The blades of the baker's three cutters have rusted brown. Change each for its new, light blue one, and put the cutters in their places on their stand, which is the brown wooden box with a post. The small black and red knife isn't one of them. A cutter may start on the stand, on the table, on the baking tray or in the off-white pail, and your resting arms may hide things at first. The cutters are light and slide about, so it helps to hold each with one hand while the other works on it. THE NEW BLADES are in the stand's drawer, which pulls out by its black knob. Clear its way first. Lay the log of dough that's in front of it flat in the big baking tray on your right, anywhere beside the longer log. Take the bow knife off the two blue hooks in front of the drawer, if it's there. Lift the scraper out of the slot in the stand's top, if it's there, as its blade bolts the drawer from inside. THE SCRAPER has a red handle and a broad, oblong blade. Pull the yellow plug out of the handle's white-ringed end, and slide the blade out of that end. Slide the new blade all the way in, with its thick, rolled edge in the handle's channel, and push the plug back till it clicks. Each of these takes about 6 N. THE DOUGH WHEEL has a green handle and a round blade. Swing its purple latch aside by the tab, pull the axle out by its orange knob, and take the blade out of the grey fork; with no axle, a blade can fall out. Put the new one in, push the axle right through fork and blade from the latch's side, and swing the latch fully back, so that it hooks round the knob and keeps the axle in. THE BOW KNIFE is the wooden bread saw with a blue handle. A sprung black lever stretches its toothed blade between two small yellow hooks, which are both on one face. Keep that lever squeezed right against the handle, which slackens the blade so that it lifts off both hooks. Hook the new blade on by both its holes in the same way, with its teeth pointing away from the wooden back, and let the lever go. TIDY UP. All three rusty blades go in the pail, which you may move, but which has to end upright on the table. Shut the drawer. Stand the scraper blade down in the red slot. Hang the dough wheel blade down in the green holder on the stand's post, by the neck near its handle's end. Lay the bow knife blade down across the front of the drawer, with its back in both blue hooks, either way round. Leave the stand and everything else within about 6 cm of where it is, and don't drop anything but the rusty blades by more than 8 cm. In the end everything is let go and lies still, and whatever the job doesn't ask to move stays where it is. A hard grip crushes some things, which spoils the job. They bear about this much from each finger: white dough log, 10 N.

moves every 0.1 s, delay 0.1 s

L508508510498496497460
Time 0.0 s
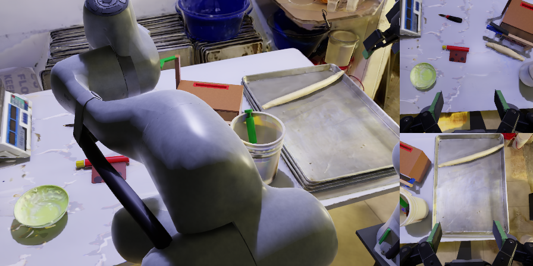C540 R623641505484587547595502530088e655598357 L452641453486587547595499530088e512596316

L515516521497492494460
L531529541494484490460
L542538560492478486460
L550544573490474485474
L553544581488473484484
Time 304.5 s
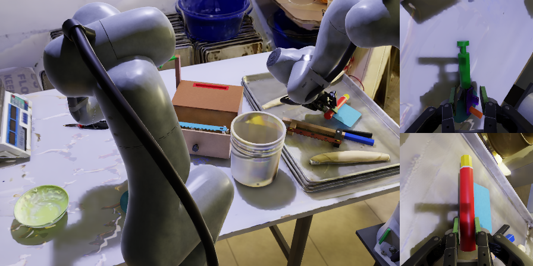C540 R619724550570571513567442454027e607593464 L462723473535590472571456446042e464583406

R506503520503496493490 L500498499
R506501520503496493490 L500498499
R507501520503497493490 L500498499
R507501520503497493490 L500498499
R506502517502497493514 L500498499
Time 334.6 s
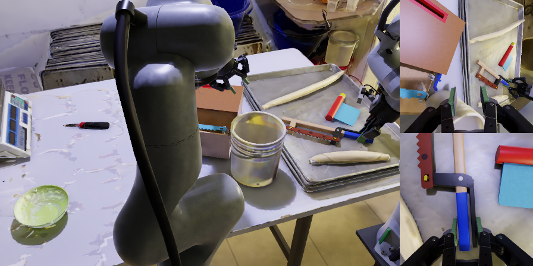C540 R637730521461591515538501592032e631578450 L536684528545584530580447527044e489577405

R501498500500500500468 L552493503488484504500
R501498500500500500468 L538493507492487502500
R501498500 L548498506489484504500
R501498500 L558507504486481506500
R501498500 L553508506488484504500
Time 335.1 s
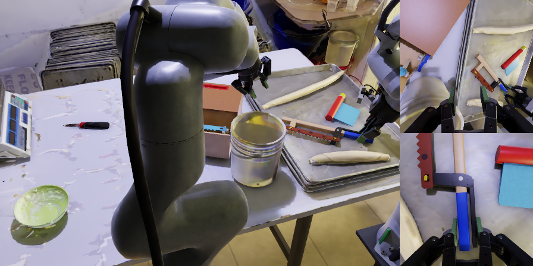C540 R637730521461591515538501592032e631578450 L550685523532591525577460550044e495579407

R501498500 L565516506486481505500
R501498500 L568529506484478507500
R501498499 L574541505482474510500
R501498499 L579552505483473512500
R500498499 L579560506485473513500
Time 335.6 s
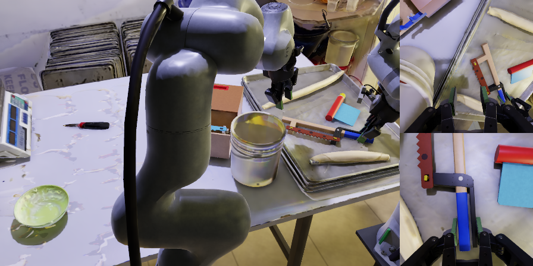C540 R637730521461591515539501592032e631578450 L572696517516598512562481576044e505586417

R500498499 L568561509488476512500
R499498499 L557558512491478512500
R499499499 L542546515495483510500
R499499498 L531533517497487508500
R499499498 L520517517499492506500
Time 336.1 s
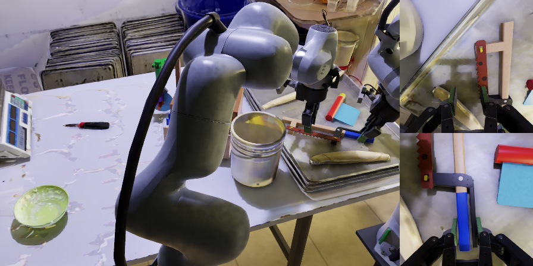C540 R637730521462591515538501592032e631578450 L591717515503600499543499590044e519601429

R499499498 L513505515501495504500
R499499499 L508498514502496503500
R499499499 L507496511502497503500
R499499499 L507497509502498503500
R499499499 L508498508502498503500
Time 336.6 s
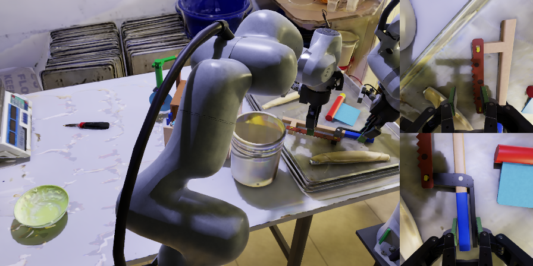C540 R637730521462591515538501592032e631578450 L592719517501600498540501591044e522606432

R499499499 L509499508502498503500
R499499498 L508500507
R499499498 L506500506
R498499499 L502500505
L499500503
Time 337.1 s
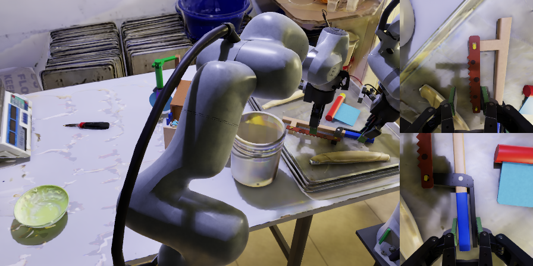C540 R637730521461591515539501592032e632578449 L595719518498600500539501592044e525608432

L497499501
L498498499
L499498498
L499498498
L499498498
L499498498
L499498498
L499498498
L499498498
L499498498
L499498498
L499499498
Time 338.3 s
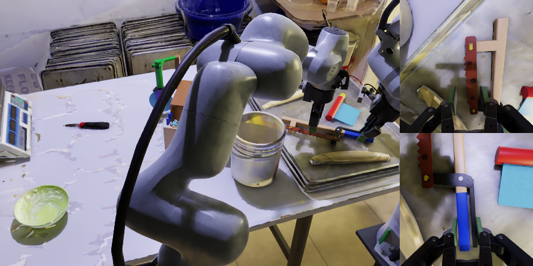C540 R637730521461591515538501592032e632577449 L594718519498600500539500592044e525608432

L499500498
L499501498
L499501498
L499501498
hold
hold
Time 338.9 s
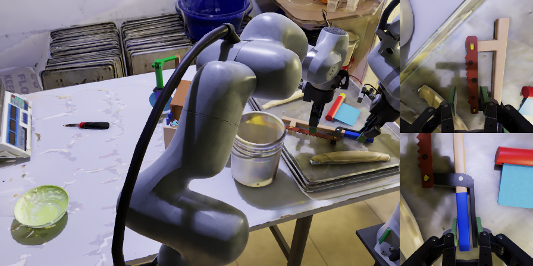C540 R637730521461591515538501592032e632577449 L594718518498600500539501592044e525608432

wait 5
L501506504500500499500
L502511507499499500500
L502515508
L504519508498498500500
L505522508
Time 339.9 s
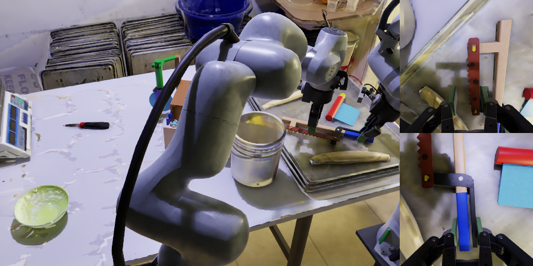C540 R637730521461591515538501592032e632577449 L593720518498600499538502592044e524609433

L506523508
L506522509
L507521510
L506516510
L506511510
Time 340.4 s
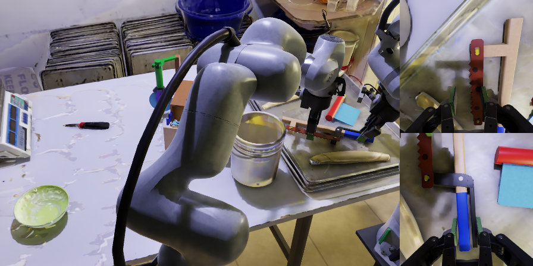C540 R637730521461591515538501592032e632577449 L593726518498600497538503592044e525611434

L506507510
L506508509
L506508509
L506507508
L505507506
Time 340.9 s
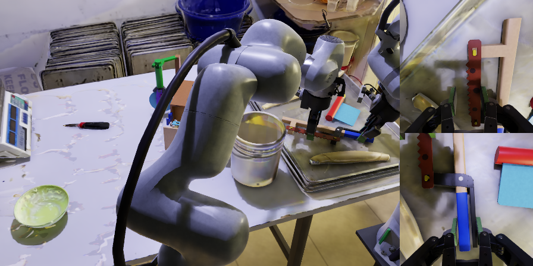C540 R637730521461591515538501592032e632577449 L593726519498600498538503593044e525612435

L504504504
L504499502501500500460
L502495500501500500460
L500494498500500500460
L498495498500499500475
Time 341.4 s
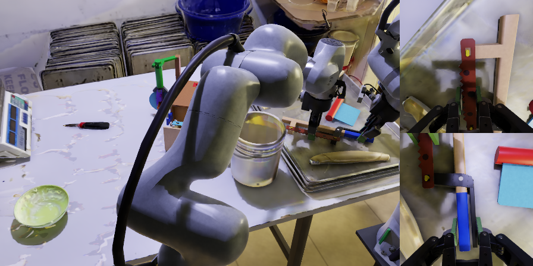C540 R637730521461591516539501592032e632577449 L595729521498600498538502593025e527616436

L497495498500499500475
L497495498500499500475
L497496498
L497496497
L497496497
L498497497
L499497497
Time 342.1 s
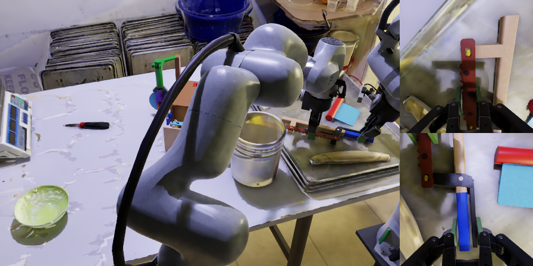C540 R637730521461591515539501592032e632577449 L595728521498600499537502593025e527615436

L499499498
L499501498
L500504497
L501505497
L502505498
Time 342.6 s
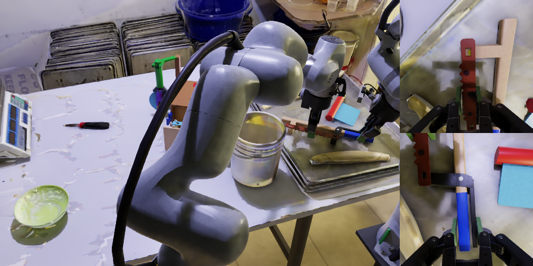C540 R637730521461591515539501592032e632577449 L594727520498600499537502593025e526614435

L502503500
L502502501
L502502501
L502502501
L502502501
L502502501
L502502501
L502502501
L501502501
L501502501
L501501501
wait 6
L500498501
L500496501
L500496501
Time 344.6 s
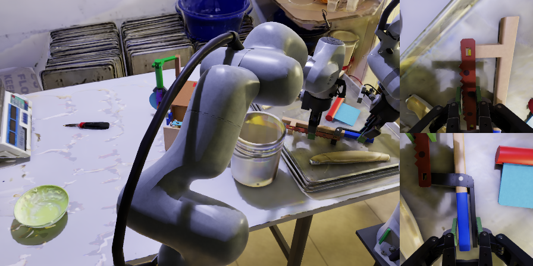C540 R637730521461591515538501592032e632577449 L594728520498600499537502593025e527614435

L500495500
L500487500
L500479500
L499465499
L498453498
L495448496499500500490
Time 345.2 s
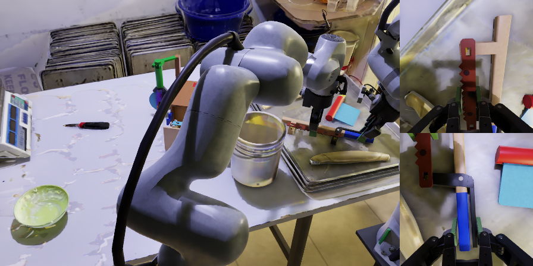C540 R637730521461591515538501592032e632577449 L596724521499600499537501593025e526613435

L492447494
L484448488497500497490
L478451483496500494490
L464444472493499487490
L450436463492498483490
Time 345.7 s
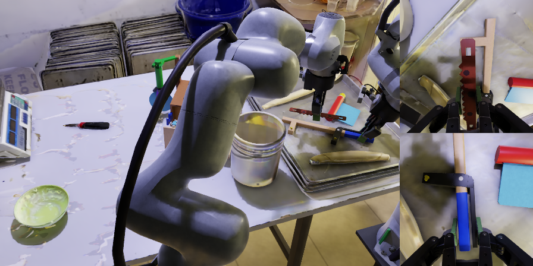C540 R637730521461591515538501592032e632577449 L595706521508600496537501593025e520604430

L440427457492498480490
L435421453493498480490
L434422448493498481490
L436426444492498481490
L435439441491498480490
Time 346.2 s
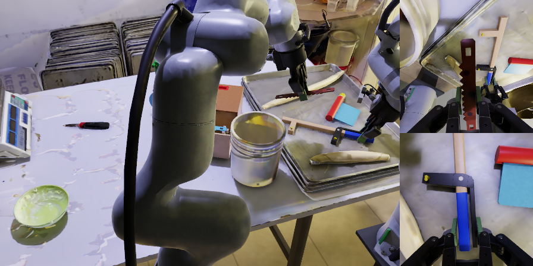C540 R637730521461591515538501592032e632577449 L579681513537592485535501594025e504587419

L434450441490497478490
L434482442489497477490
L435509443488497476490
L446536451489497479490
L459550458490497483490
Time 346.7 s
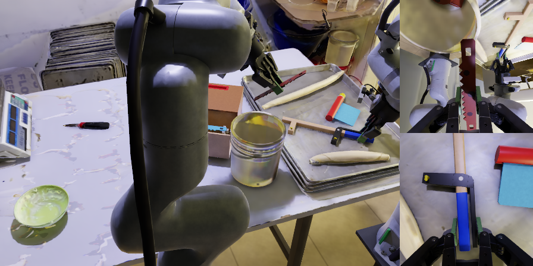C540 R637730521461591515538501592032e632577449 L556668497565572476534501594025e493577404

L475546468493498488490
L486536475494499492490
L495519484496500496490
L498507489
L499499491
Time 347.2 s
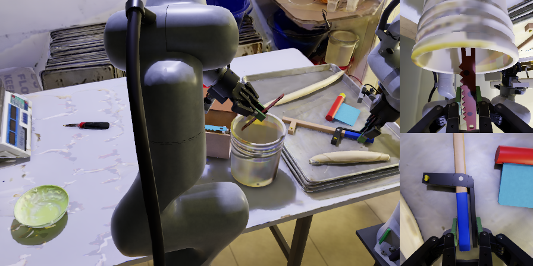C540 R637730521461591515538501592032e632577449 L547683489575559472533503594025e489578407

L498496492
L498495492
L498495492
L498496493
L498497493
L499499494
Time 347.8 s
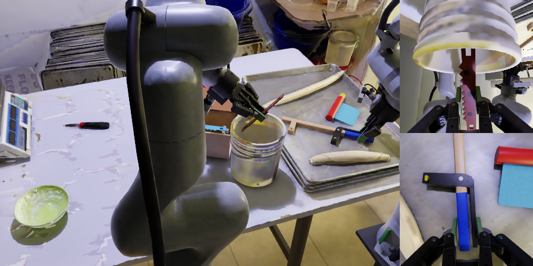C540 R637730521461591515538501592032e632577449 L546682488576559472533503594025e489578407

L500500496
L501500498
hold
L501501501
L501501502
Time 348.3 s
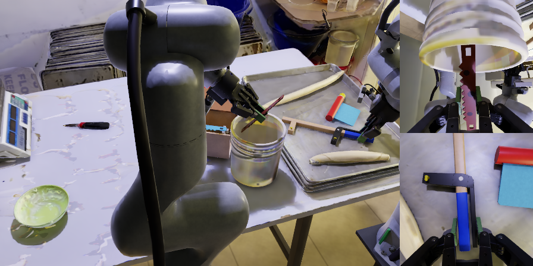C540 R637730521461591515538501592032e632577449 L546682487575559472533504594025e489577405

L500501502
L500501502
L500501502
L500501502
L501501502
L501501502
L501501502500500500515
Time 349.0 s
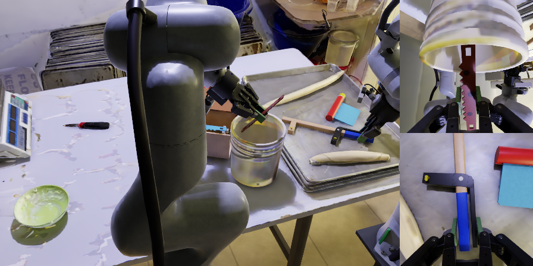C540 R637730521461591515538501592032e632577449 L546682487575559471532504595025e490577405

L500501502500500500515
L500501502500500500515
L500501502500500500507
L500501502
L500501502
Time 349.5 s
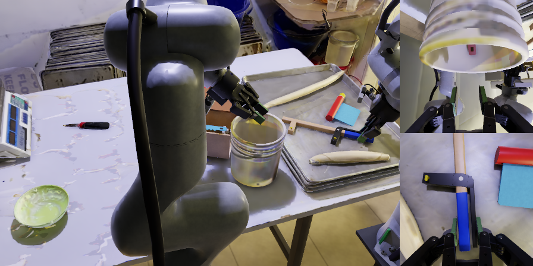C540 R637730521461591515538501592032e632577449 L546682487575560472532504595040e490577405

L500501502
L500501502
hold
hold
hold
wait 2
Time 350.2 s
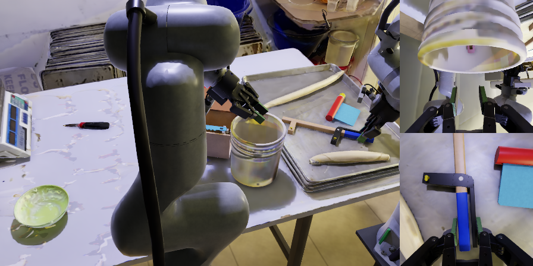C540 R637730521461591515538501592032e632577449 L546682487575559472532504595040e489578406

hold
hold
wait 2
L492502504502500505500
L484505509503499510500
L467509519505499519500
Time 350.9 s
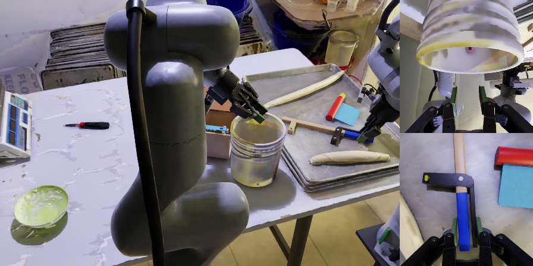C540 R637730521461591515538501592032e632577449 L546683489575560473531504595040e489578406

L453511526507499527500
L443509532509498531500
L439507535510498533500
L437508535510498533500
L436509534510498533500
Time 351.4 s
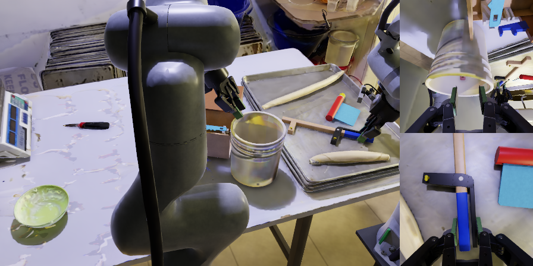C540 R637730521461591515538501592032e632577449 L526688502548586482526505596040e490578406

L438515533511498532500
L440521533511497531500
L448526529509498528500
L455531525508498524500
L467529518505499519500
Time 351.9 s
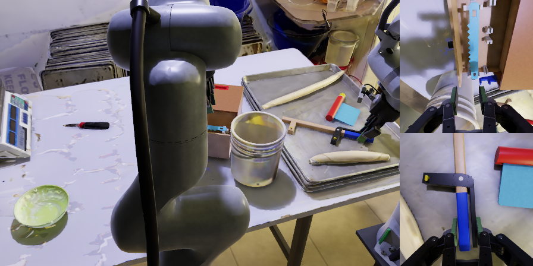C540 R637730521461591515538501592032e632577449 L506694514515599495520501598040e490579408

L474526513504500514500
L483516507502501509500
L488507503501501506500
L491501501501501504500
L492498500501501504500
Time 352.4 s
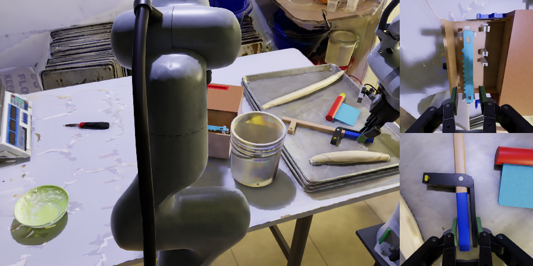C540 R637730521461591515538501592032e632577449 L500702518503600499518500598040e491581412

L493498500501501504500
L493498499501501504500
L495498499
L497498499
L498498498
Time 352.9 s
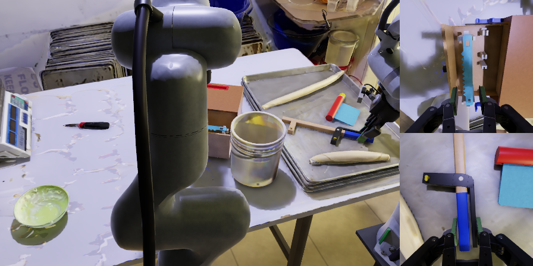C540 R637730521461591515538501592032e632577449 L499702518500600500519500598040e491581412

L499499498
L499499498
L500499498
L500499498
L500499497
L500500497
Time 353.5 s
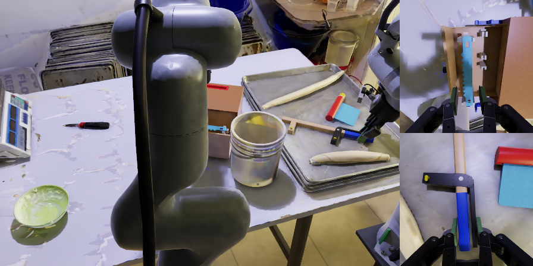C540 R637730521461591515538501592032e632577449 L498701519499600500519500598040e491581412

L500501497
L500501497
hold
hold
hold
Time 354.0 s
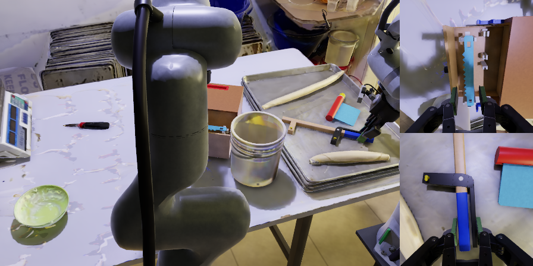C540 R637730521461591515538501592032e632577449 L498701518499600500519500598040e491581412

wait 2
L500511501
L499522502500501499500
L499528502
L499532503
L500533505
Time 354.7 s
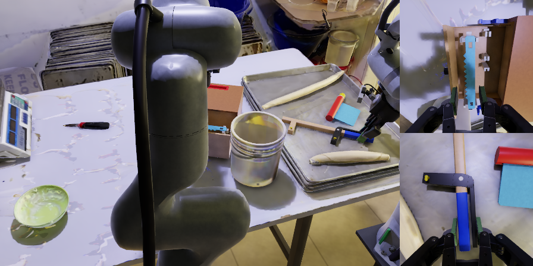C540 R637730521461591515538501592032e632577449 L498706517499600501519499598040e491581413

L500532506
L500530506
L500529506
L500521506
L500515505
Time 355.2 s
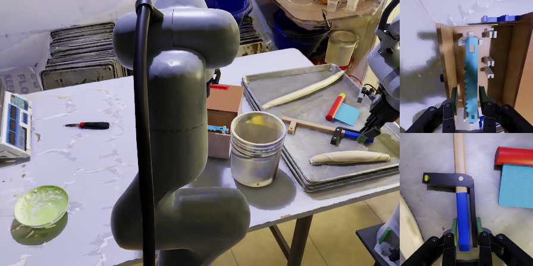C540 R637730521461591515538501592032e632577449 L498715517500600501519499598040e490584417

L500509505
L500506505
L500505505
L500505505
L500505505
L500505505
L500504505500501500460
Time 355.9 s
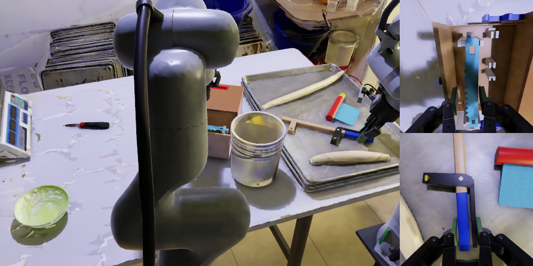C540 R637730521461591515538501592032e632577449 L498716517500600500519500598040e490585418

L500502505500501500460
L500500504500501500463
L500499502500501500476
L500499499500500500476
L500499499500500500475
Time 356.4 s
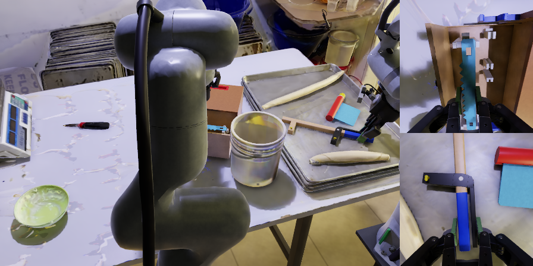C540 R637730521461591515539501592032e632577449 L498717518500600501520499598025e490585419

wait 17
L500487499
L500474499
L500460499
L500449498
L504449500
L508453502
L524466514499501499490
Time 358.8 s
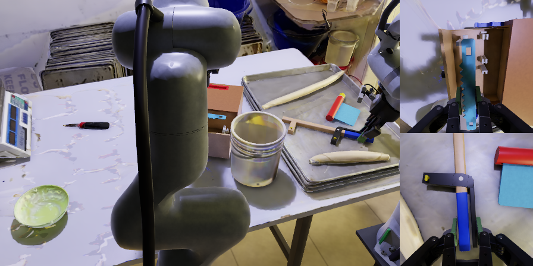C540 R637730521461591515539501592032e632577449 L497701519498600502520499598025e492582414

L539478525498502498490
L562491537498503498490
L578500547498502498490
L590508548497502498490
L595513546497502499490
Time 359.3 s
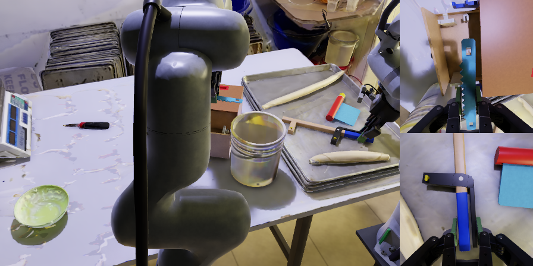C540 R637730521461591515539501592032e632577449 L514693527499600502525499597025e496583415

L595517538497502500490
L595518530498502500490
L594520518498502500490
L593522509498502500490
L590528497499502500490
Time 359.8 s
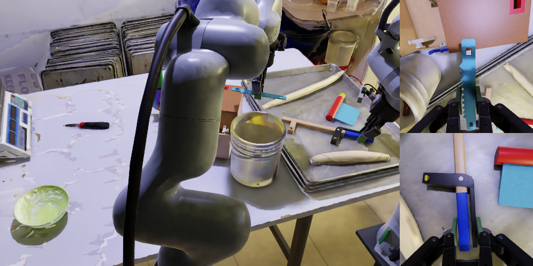C540 R637730521461591515539501592032e632577449 L555698535499600500532501595025e509597429

L587533489499502500490
L580539479499502500490
L574543475
L561544476499500500490
L551543478500500499490
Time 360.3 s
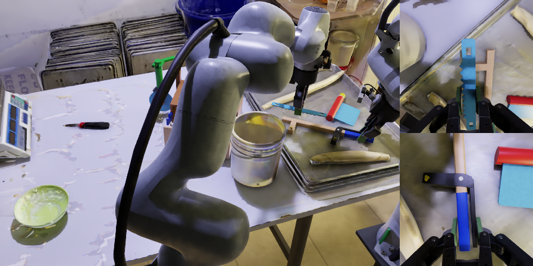C540 R637730521461591515539501592032e632577449 L584708525498600498537502593025e520605432

L533534488
L519526497
L508520503
L503516506500497499490
L502517506501497499490
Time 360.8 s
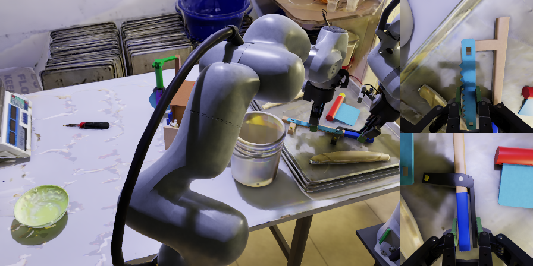C540 R637730521461591515539501592032e632577449 L594719519498600498540503592025e526610432

L502519507501497499490
L502517507501497499490
L502514506500497499490
L502510506500497499490
L502507507501497499490
